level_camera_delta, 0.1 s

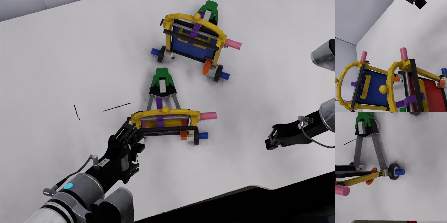R 200 793 147, -54 82 -18, 84 55 0, 0. L -56 734 138, 47 61 63, 2 71 -70, 19. Camera 978, 0 97 26, 100 0 0

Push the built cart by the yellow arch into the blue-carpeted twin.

L510511508498498498501
